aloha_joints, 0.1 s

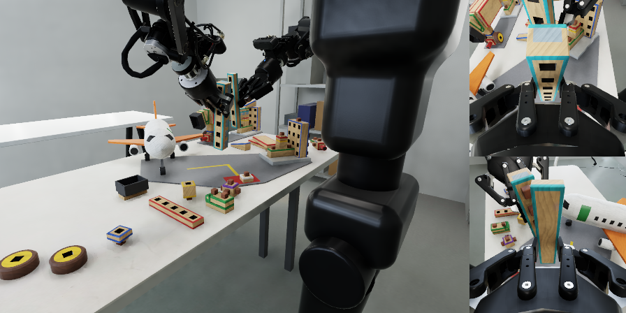R joints 95 -36 -29 98 -95 -4 11, 367 -22 223, 25 75 -61, 96 -27 7, 31. L joints -92 39 34 -94 102 13 -16, 360 62 203, 22 -77 -60, -97 -15 -16, 32. Camera -131 587 296, 62 -73 -29, -77 -64 0
[-1.600, 0.682, 0.602, -1.641, 1.772, 0.227, -0.271, 0.37, 1.661, -0.632, -0.501, 1.717, -1.654, -0.068, 0.194, 0.35]

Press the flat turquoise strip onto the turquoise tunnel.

[-1.600, 0.682, 0.602, -1.641, 1.772, 0.227, -0.271, 0.00, 1.701, -0.610, -0.510, 1.719, -1.689, -0.037, 0.209, 0.01]
